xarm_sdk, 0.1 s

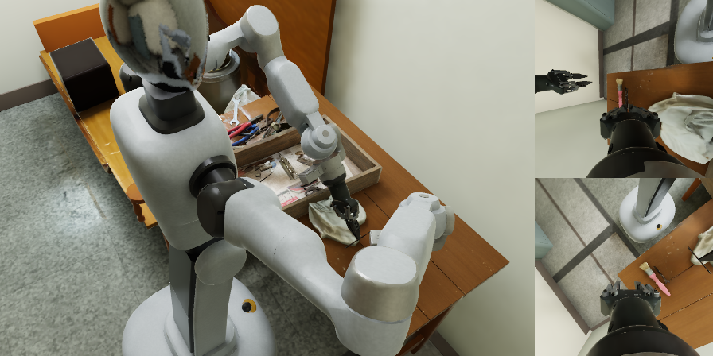R 288 -450 138, -9 -12 -99, 61 78 -16, 39. L 360 -244 107, 3 -68 -73, -3 73 -68, 5. Camera -206 -668 1130, 35 55 -76, 85 -53 0
right.set_servo_cartesian([288.4, -450.1, 138.0, -171.0, 0.2, 142.1])
right.set_gripper_position(329)
left.set_servo_cartesian([360.3, -244.0, 107.0, -136.8, 0.1, -177.5])
left.set_gripper_position(43)

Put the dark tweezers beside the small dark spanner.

right.set_servo_cartesian([288.6, -449.9, 138.0, -171.0, 0.1, 142.1])
right.set_gripper_position(334)
left.set_servo_cartesian([369.8, -283.9, 59.5, -136.1, 0.2, -177.2])
left.set_gripper_position(0)
